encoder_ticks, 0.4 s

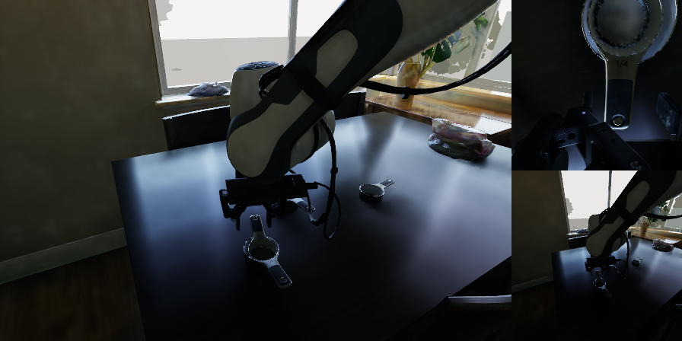R joints 33 49 -12 -93 7 146 39, 656 261 39, 11 -3 -99, 32 95 0, 65. Camera 207 502 439, 78 -43 -46, -48 -88 0
2423,2604,1915,993,2128,3712,2489,65

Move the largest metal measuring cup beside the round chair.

2428,2587,1910,983,2127,3703,2488,64
